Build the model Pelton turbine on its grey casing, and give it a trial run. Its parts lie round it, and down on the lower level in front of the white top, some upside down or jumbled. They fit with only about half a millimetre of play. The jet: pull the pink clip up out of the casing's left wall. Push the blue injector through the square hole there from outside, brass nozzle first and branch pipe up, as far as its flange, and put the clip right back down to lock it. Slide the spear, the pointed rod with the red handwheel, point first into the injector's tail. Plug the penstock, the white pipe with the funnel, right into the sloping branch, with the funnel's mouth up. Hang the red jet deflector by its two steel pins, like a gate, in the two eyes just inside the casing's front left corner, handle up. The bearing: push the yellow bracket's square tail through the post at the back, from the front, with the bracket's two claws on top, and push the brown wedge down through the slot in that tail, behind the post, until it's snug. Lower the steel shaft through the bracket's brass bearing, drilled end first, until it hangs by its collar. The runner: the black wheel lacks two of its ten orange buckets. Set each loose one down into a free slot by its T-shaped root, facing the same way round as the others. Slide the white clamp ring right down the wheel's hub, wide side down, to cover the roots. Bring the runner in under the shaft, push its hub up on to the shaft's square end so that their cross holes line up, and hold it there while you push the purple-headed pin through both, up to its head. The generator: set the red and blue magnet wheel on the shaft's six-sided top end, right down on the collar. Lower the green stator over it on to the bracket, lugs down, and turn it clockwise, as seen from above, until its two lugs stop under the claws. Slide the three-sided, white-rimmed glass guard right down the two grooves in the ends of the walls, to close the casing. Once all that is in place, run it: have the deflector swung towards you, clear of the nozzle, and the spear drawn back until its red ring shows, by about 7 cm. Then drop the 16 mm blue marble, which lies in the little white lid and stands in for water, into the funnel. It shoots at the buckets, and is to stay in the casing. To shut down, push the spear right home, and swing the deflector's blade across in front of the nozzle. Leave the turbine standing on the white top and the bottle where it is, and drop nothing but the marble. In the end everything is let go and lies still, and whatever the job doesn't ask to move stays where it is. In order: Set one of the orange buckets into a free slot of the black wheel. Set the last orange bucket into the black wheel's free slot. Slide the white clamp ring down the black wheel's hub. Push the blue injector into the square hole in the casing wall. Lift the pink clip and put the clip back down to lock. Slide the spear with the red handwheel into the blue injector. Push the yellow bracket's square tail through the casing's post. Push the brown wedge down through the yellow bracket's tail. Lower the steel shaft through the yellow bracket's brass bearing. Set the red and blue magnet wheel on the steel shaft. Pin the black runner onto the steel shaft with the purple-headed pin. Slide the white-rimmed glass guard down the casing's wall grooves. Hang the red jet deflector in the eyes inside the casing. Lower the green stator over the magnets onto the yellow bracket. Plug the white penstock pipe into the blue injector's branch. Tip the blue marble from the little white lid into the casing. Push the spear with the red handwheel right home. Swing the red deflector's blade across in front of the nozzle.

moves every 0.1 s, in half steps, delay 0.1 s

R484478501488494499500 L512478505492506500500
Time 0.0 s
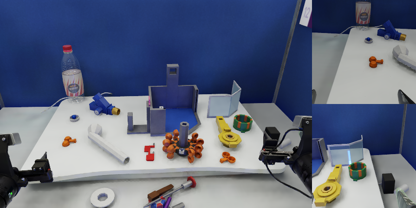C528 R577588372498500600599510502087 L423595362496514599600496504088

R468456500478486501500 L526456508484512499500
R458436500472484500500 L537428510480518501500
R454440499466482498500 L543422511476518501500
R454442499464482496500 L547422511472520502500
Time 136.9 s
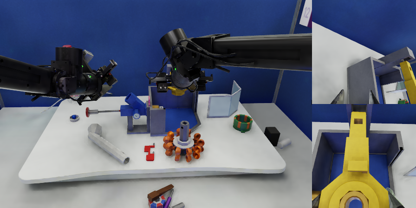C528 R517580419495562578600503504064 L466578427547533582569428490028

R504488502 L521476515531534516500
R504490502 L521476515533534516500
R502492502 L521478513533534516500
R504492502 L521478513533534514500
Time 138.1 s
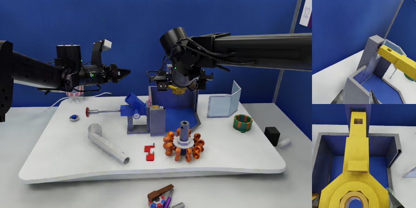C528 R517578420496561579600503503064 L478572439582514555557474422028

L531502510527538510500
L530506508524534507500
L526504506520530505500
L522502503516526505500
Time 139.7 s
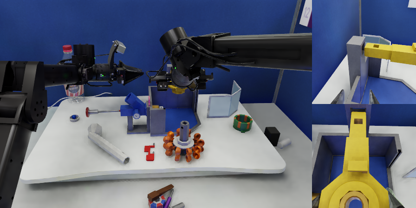C528 R517578420496561579600503503064 L488575445596510527527499404028

L502494494
L500494496
L500496498
hold
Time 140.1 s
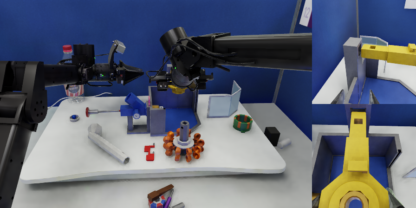C528 R517578420496561579600503503064 L488575445596510525525499403028

hold
R500500502
R500500504502498500490
R500500504
R500502504
R500506502
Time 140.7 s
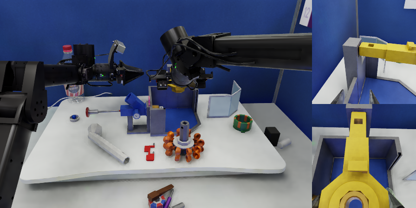C528 R517577420495559580600503504064 L488575444596510525525499403028

R498506502
R498506504
R498506504
R498506506
R496508506
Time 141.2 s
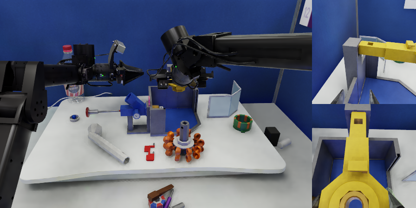C528 R517577421495559580600503504064 L488575444596510525525499403028

R496508506
R496508508
R495508510
R495508512
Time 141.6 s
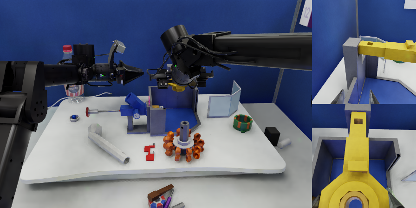C528 R517577421496560580600502504064 L488575444596510525525499403028

R500500500500500500490
hold
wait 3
R502502498
R502500494498500502490
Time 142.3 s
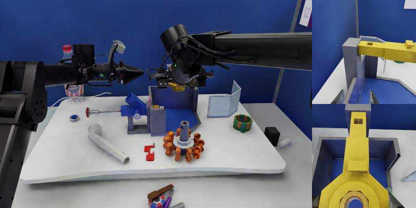C528 R517577421495560580600502504064 L488575444596510525525499403028

R501506490
R499512488
R499516488
R496510494
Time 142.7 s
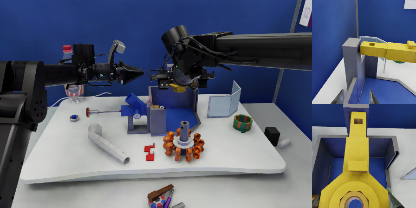C528 R518578420496560580600502504064 L488575444596510525525499403028

R496504500
R496500504
R498502508
R498504506
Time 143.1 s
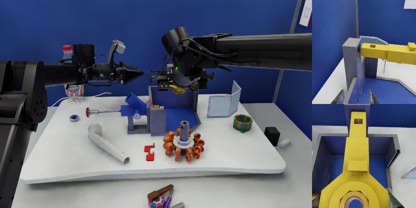C528 R518577420495560580600503504064 L488575444596510525525499403028

R498508502
R496508500
R496508500
R496508500
R496508500
R496506500
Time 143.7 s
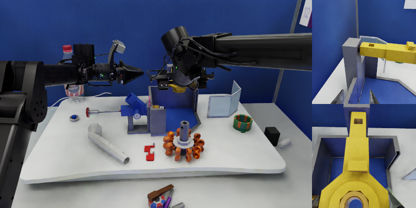C528 R518578420496560580600503504064 L488575444596510525525499403028

hold
hold
hold
hold
hold
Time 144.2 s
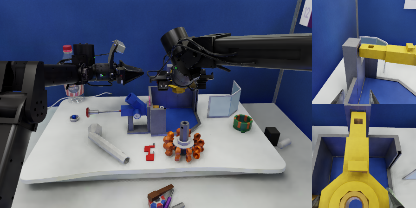C528 R517578420495560580600503504064 L488575444596510525525499403028

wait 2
R500500502
R500500506
R500500506
R502500504
R502500504
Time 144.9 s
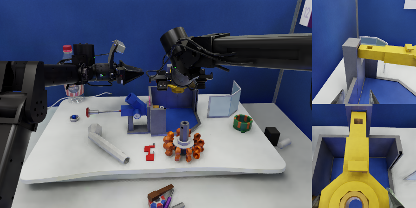C528 R517578421495560580600503504064 L488575444596510525525499403028

R502500504
R500500504
R500500504
R502500504
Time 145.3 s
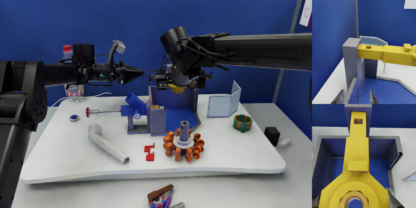C528 R517578422495560580600503504064 L488575444596510525525499403028

R502500504
R502500506
R502500506
R502502508
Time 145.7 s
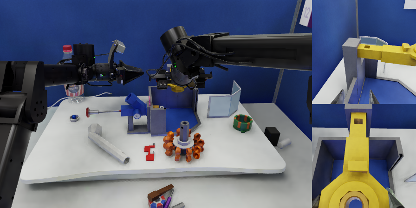C528 R517578422495560580600504504064 L488575444596510525525499403028

R501502510
R501500512
R501500514
R501502516
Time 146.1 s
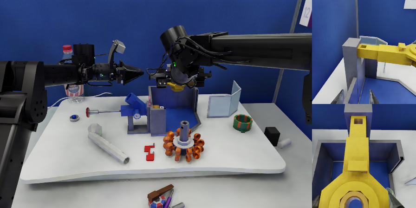C528 R517578424495560580600504504064 L488575444596510525525499403028

R501502516
R501500516
R501500510
R501500512
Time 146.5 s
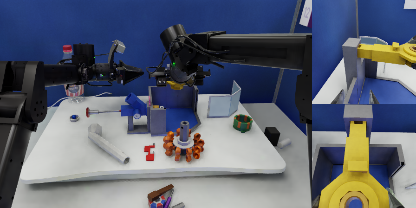C528 R517578427495560580600503504064 L488575444596510525525499403028

R501502516
R501500518
R501500518
R501500518
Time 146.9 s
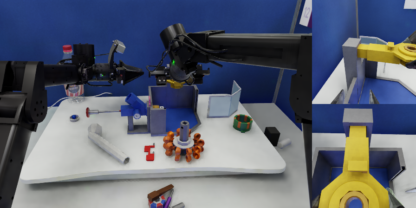C528 R516578429495561579600503504064 L488575444596510525525499403028

R501500518
R501500518
R501500516
R501500512
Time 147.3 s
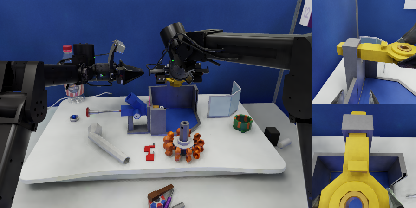C528 R516578432495561579600503504064 L488575444596510525525499403028

R501500510
R502500508
R502500504
hold
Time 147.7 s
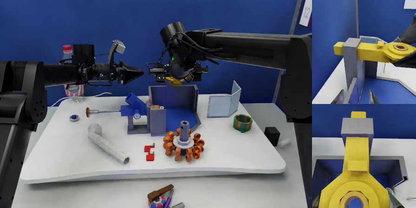C528 R516578434495561579600503504064 L488575444596510525525499403028

hold
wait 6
R500502502500500500516
R500504500500500500516
R501488476498500498513
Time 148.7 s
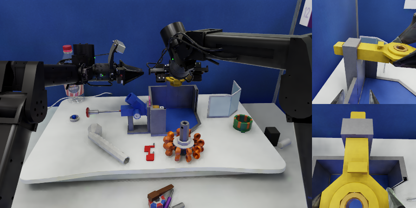C528 R517578434495560580600504504071 L488575444596510525525499403028

R499480446494498496500
R494486428489486485500
R491502423485478475500
R490526429480472469500
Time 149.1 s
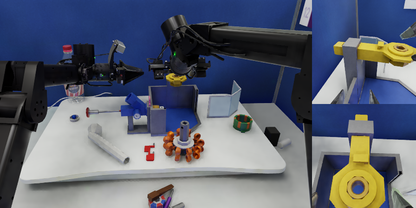C528 R516573427493560579600500508078 L488575444596510525525499403028

R488534433480470467500
R488536439480468467500
R487536441480466469500
R487536441480466469500
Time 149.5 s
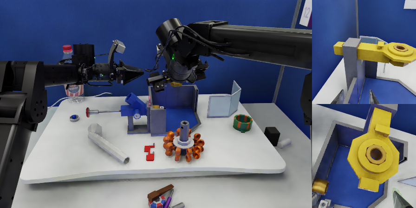C528 R514577417492569572595484526078 L488575444596510525525499403028

R488534439482466469500
R488534439482466469500
R490534439482464471500
R490534439482464471500
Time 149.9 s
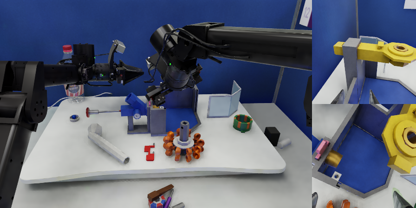C528 R511582409490576564584472546078 L488575444596510525525499403028

R490532439482464471500
R490532439482464471500
R492534439480464471500
R492536439480464473500
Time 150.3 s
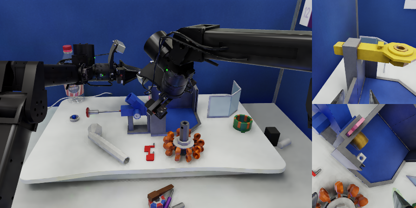C528 R509585400489582556567464565078 L488575444596510525525499403028

R492536439480462473500
R492538439482462473500
R494540438482462471500
R494538438480462473500
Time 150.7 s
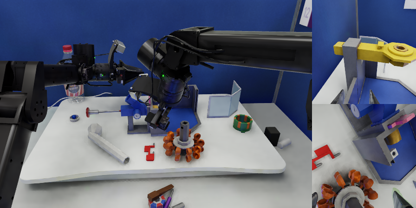C528 R506589392489587548546462580078 L488575444596510525525499403028

R496536438480462473500
R496536438480460473500
R496534438482460473500
R496534438481460475500
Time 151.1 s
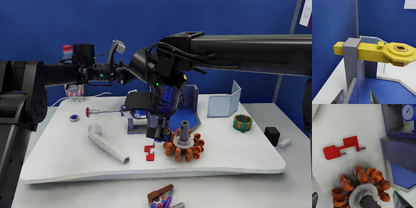C528 R504594384491592538521464591078 L488575444596510525525499403028

R498534438479462475500
R498536438479460475500
R500534438479460475500
R500530438481460475500
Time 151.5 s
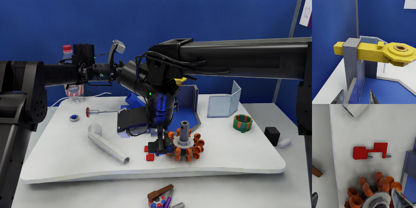C528 R501599376495596529494471595078 L488575444596510525525499403028

R500530438481460475500
R500530438479460475500
R502528440479460477500
R504528438479460477500
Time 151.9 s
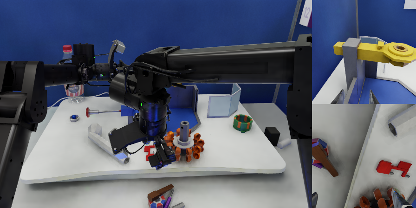C528 R499604366500598520466481592078 L488575444596510525525499403028

R502526438479460477500
R507520454485474481500
R510520461487478483500
R512520463487480485500
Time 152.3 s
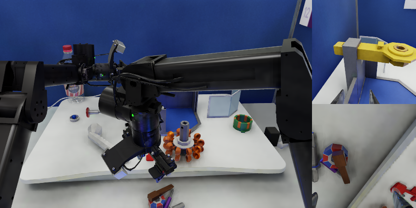C528 R497607361504599514449490585078 L488575444596510525525499403028

R510524461487480483500
R512520465487482485500
R516520471489488487500
R519520477491494489500
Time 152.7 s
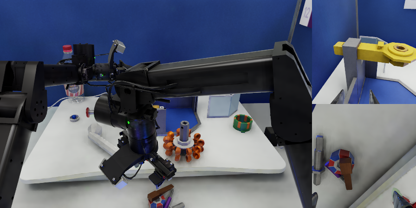C528 R496609358506599512441494580078 L488575444596510525525499403028

R517522481493496490500
R515520483492496492500
R515520483492498492500
R515516483492498492500
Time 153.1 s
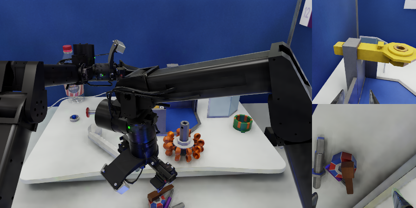C528 R496612357507599511439495579078 L488575444596510525525499403028

R515510483492498492500
R517508483492498492500
R517506481492498492500
R517506481492498492500
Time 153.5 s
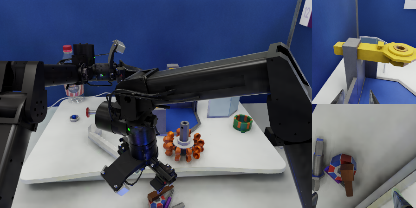C528 R496613357507599511439495579078 L488575444596510525525499403028

R517506481492498492500
R513504487494498492500
R509502490
R502500494
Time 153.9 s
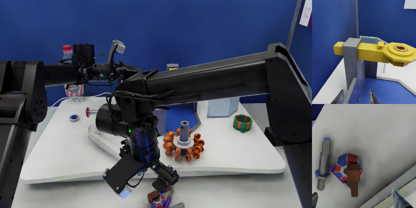C528 R498614356510599509439499579078 L488575444596510525525499403028

hold
hold
hold
hold
R502516500500502500460
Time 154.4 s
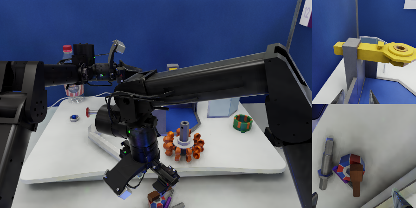C528 R498614355511599508438500579078 L488575444596510525525499403028

R504532502500502500460
R504526502500502500460
R500522506500502502476
R500522506500502502489
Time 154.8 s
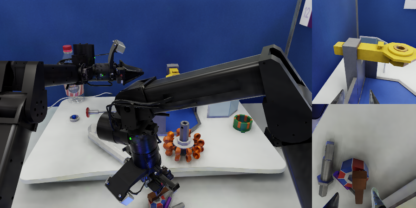C528 R499618355512599508439501579029 L488575444596510525525499403028

R502522504
R502518504
R500516504
R500518504
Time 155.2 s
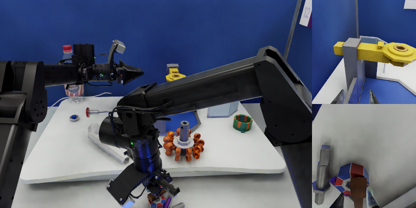C528 R499621355511599507439501579023 L488575444596510525525499403028

R502512504
R502512504
R502514504
R500512502
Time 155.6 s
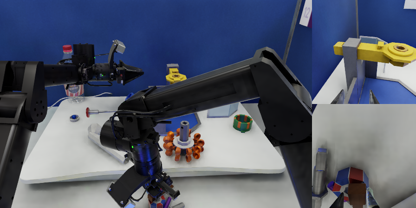C528 R500624355511599507439501579023 L488575444596510525525499403028

R500506502
R500504502
R502502502
hold
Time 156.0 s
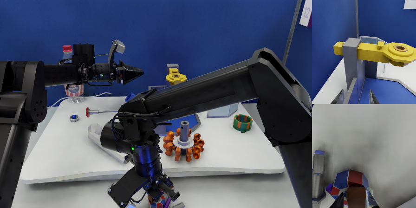C528 R500625356511599508439501579023 L488575444596510525525499403028

hold
R500500502500500500477
R498500502500500500477
R500500502500500500482
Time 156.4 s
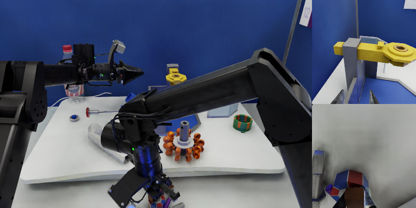C528 R500625356511599507439501579018 L488575444596510525525499403028

R500500502500500500482
R500500502500500500482
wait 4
R500486500
R500474500
R502456498
R506444498
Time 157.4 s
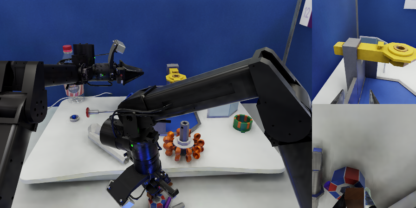C528 R499622356511599507439501579018 L488575444596510525525499403028

R504428498
R504422496
R506450494
R508478494
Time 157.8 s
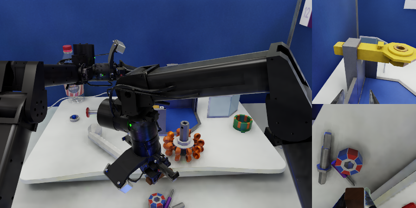C528 R499609357510599508439500579018 L488575444596510525525499403028

R504494496
R502496498
R500496498
R500496498
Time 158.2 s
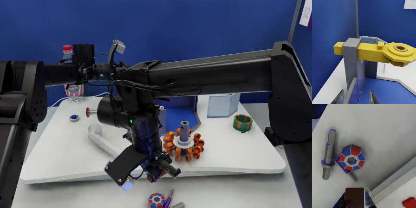C528 R499609356511599507439501579018 L488575444596510525525499403028

R500496498
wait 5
R503484518504512508490 L479504511
R506468538509522517490 L457510519500496500500
R505454552513530525490 L447520523
R503452552512532527490 L448528525
R501452550512532527490 L461526518498498502500
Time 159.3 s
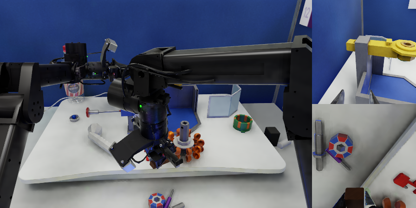C528 R501602363502599512451491587018 L480575448596509527527500404028

R501452550512532527490 L471522512
R499452550512532527490 L486516507
R499450552512532527490 L494514502
R499448552512532529490 L502512498
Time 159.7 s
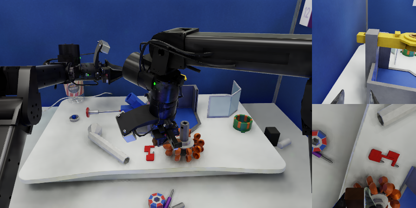C528 R502592373489597522475476594018 L475576450595510529529501404028

R501448554514530529490 L502510498
R501446556514530531490 L502510498
R499446556514530531490 L502510498
R499444558514530531490 L502510500
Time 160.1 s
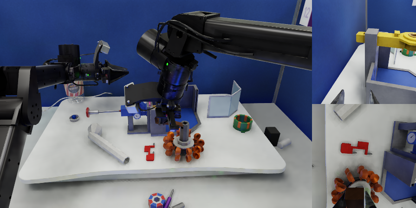C528 R503583381479592532495466594018 L475577450595510528528501404028

R498444560514530531490 L502508500
R500446562514530533490
R500446562516530533490
R500444564516530533490
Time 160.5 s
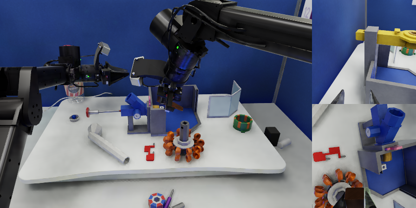C528 R504574391471585544520460590018 L475578450596510528528500404028

R500444566516530531490
R502448568516530531490
R504452572516530531490
R505456576516532531490
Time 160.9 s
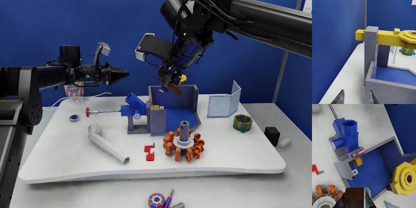C528 R506563403465573558546459579018 L475578450596510528528500404028

R505458576516532531490
R505462578516532529490
R507464581514532529490
R509468583514534531490
